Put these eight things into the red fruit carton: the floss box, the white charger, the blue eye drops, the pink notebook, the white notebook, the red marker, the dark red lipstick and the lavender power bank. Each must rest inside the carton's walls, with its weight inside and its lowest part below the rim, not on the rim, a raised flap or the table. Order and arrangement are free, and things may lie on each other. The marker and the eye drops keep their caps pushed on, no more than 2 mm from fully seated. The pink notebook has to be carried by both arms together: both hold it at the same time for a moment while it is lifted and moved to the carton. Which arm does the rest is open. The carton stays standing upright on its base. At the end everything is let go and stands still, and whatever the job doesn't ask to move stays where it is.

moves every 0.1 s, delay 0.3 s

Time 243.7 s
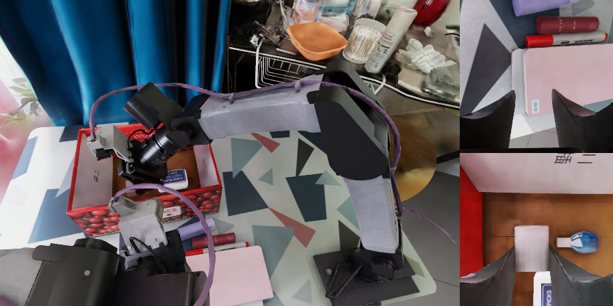C551 R458632325433571477472504596033 L486624282522579558592463515040

R500511500
R501509500
R501506501
R500504502
R500503502
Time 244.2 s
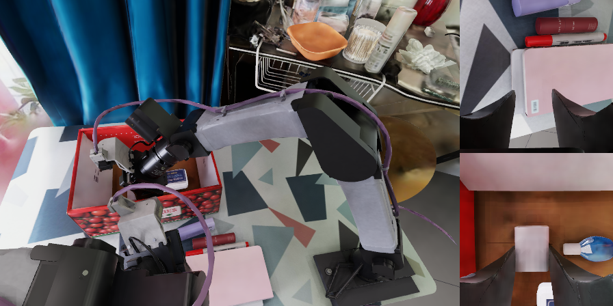C551 R458636324433571478472504596033 L486623282522578558591463515040

R500503502
R500503502
R500503502
R500503501
hold
hold
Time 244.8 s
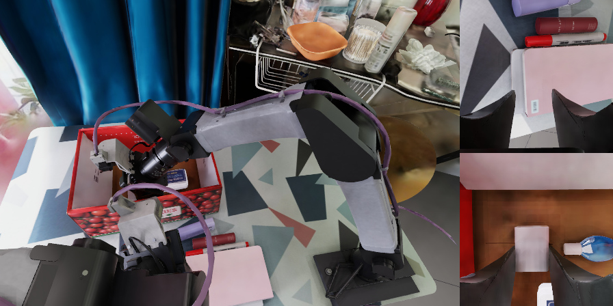C551 R458637324433571479473503596033 L486623282522578558591463515040

hold
hold
R500499500500500500515
R500499500500500500515
R500499500500500500513
hold
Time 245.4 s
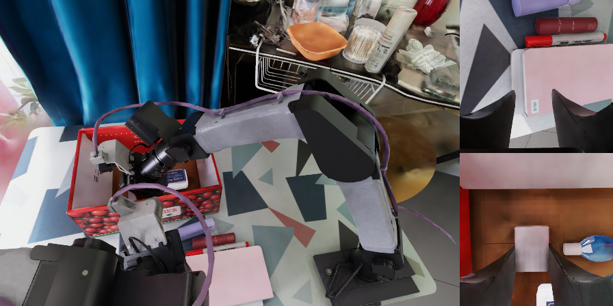C551 R458638324433572480473503596033 L486623282522578558591463515040

R498473505501500502500
R495447509502500505500
R497418514503501506500
R495390519504502510500
R512389514503512508500
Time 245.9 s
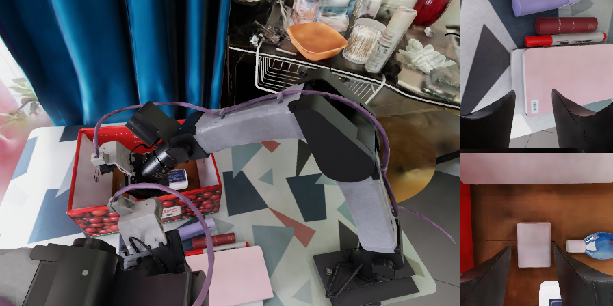C551 R461637323439576477474507596047 L486623282522578558591463515040

R529403510502523504500
R544433500498534498500
R551459494495541494500
R555481490491546491500
R554489486489547492500
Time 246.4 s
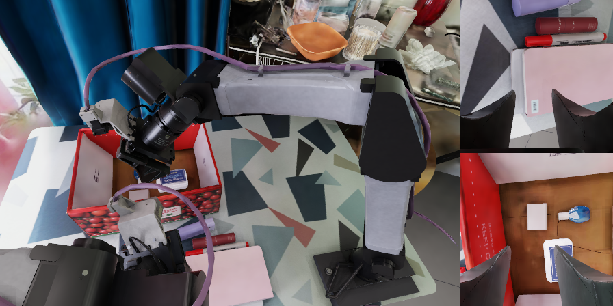C551 R468607325435575488490507599047 L486623282522578558591463515040

R554489485489548494500
R554487485489549496500
R554487484488549499495
R554488482488549501495
R556489479487549503500
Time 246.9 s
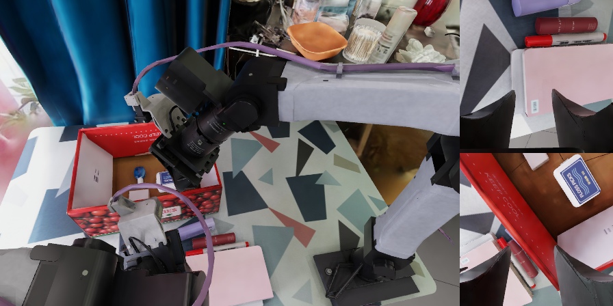C551 R491606316448585509544518588047 L486623282522578558591463515040

R556490476487549504500
R558491470486547507500
R559492464485546509500
R550505457487533509500
R539518454489522509500
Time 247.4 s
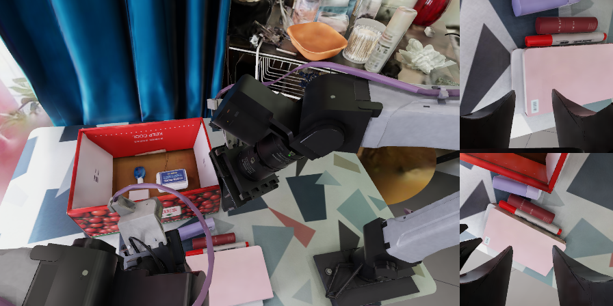C551 R520605302461590520587529541043 L486623282522578558591463515040

R523539470493514505500
R510551488497511503500
R503546501500509500500
R505536504501505498500
R502518505502503500500
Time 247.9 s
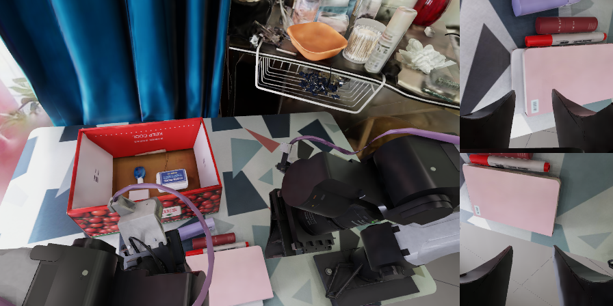C551 R532619286458590516590539519043 L486623282522578558591463515040

R502506505
R500500505502502501500
R499498505502501501500
R499498505502501501500
R499498505502501501500
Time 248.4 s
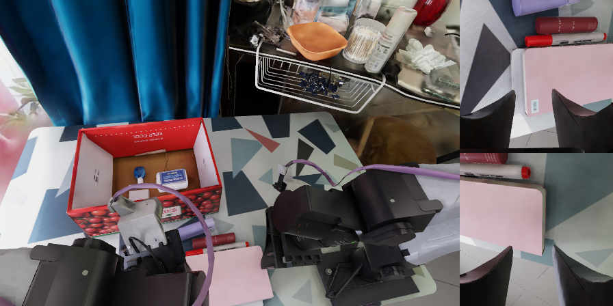C551 R533627286461590517592537516043 L486623282522578558591463515040

R499498504
R499498503
R500498502
R499498501
hold
hold
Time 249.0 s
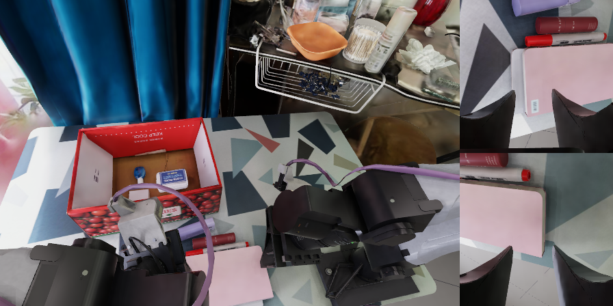C551 R533627287460590518592537516043 L486623282522578558591463515040

hold
R499507500 L501508500
R499516500 L502517500
R502525500 L502524500
R505530500500500497500 L500527500
R505526500500500496500 L499523499
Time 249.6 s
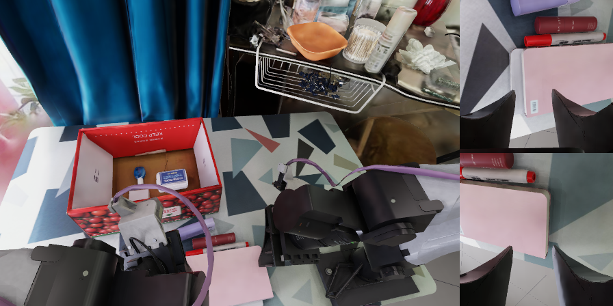C551 R531628287457588518590541516043 L487626282524578558591461515040

R506522500500500496500 L498519500
R505516500500500497500 L499514500
R505514500 L499511500
R504510500 L499507500
R504508500 L499505500
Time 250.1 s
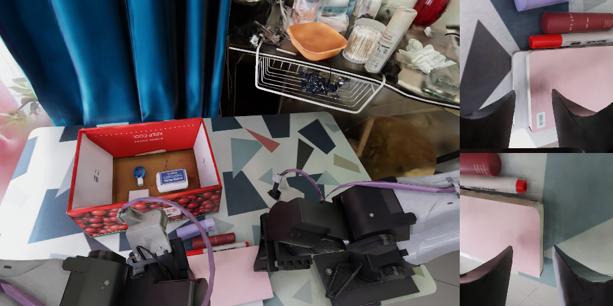C551 R531636287458589518590540516043 L487633282523578558591461515040

R504506500 L499504500
R504505500 L500503500
R504505500 L499503500
R504505500 L499503500
R504504500 L499503500
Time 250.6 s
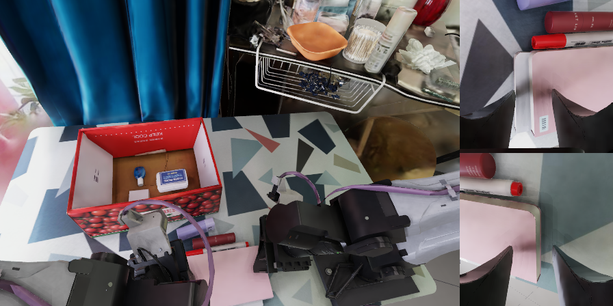C551 R531637287458589518591539516043 L487634282523578558591461515040

R503503500 L499503500
R503503500 L499503500
R503503500 L499503499
R503503500 L499503499
R502503500 L499503499
R502503500 L499503499
R502502500 L499503499
R497501499 L504502500
R492500498 L509500501
R485497497500500501500 L515497502499500500500
R481495497500501502500 L522494502499499497500
R478490496498501505500 L528490501499499492500
R474485494497501508500 L533485501498497488500
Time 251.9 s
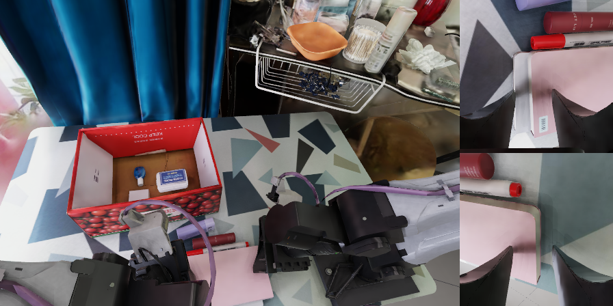C551 R530637287458589518591539516042 L488634283522578559592463514040

R472483493497502510495 L535483501498497486495
R470481493496502511495 L538481501498496484495
R474480493496501510491 L531482501498496486491
R471476493496501511495 L534479501498495484492
R467462492496501513495 L538465502498495482494
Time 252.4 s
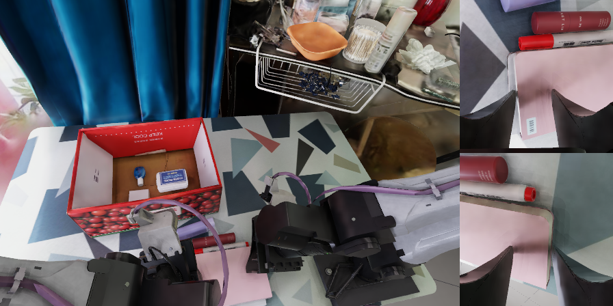C551 R527637287458589519590540515042 L490634283523577559592464512038

R463448492496501516495 L542450503498495479495
R464436492496501516506 L541438503498495479495
R466428492497501517500 L538428504499495479500
R466418495497502518500 L533417507499494478500
R466413499497503518500 L529412509499494478500
